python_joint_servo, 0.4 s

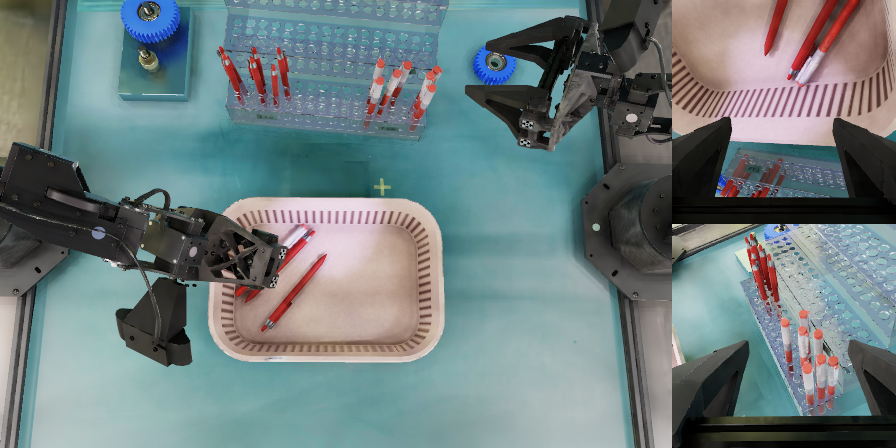R joints -29 -40 62 -68 -6 76, 140 -174 235, 37 86 -34, 88 -45 -16, 63. L joints -14 -7 29 15 46 87, -54 90 147, 9 -41 -91, 34 87 -35, 62. Camera -161 6 793, 21 -2 -98, 0 -100 2
right.servo_j([-0.500, -0.690, 1.075, -1.184, -0.099, 1.328])
right.gripper.move(0.063)
left.servo_j([-0.238, -0.124, 0.512, 0.257, 0.797, 1.520])
left.gripper.move(0.062)

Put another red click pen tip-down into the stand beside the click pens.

right.servo_j([-0.778, -0.700, 1.115, -1.119, -0.568, 0.983])
right.gripper.move(0.064)
left.servo_j([-0.284, 0.199, 0.209, 0.040, 1.082, 1.955])
left.gripper.move(0.063)
